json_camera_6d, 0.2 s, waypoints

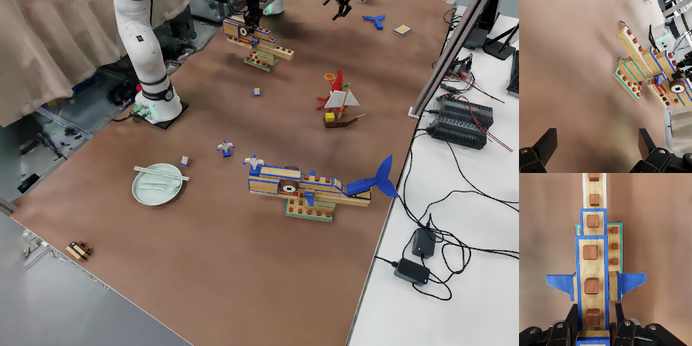R -25 -696 1373, 2 58 82, -53 70 -48, 42. L 356 -826 1466, -71 67 22, -66 -51 -55, 88. Camera 901, -1 -57 -82
{"right": {"position": [-0.025, -0.696, 1.373], "rotation": [0.849, 0.424, -0.316, -0.529, 0.700, -0.481], "gripper": 0.042}, "left": {"position": [0.356, -0.826, 1.466], "rotation": [0.254, 0.533, -0.807, -0.661, -0.513, -0.547], "gripper": 0.088}}

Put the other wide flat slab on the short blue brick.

{"right": {"position": [-0.024, -0.696, 1.372], "rotation": [0.849, 0.424, -0.316, -0.529, 0.699, -0.481], "gripper": 0.042}, "left": {"position": [0.390, -0.838, 1.468], "rotation": [0.158, 0.576, -0.802, -0.688, -0.518, -0.508], "gripper": 0.088}}
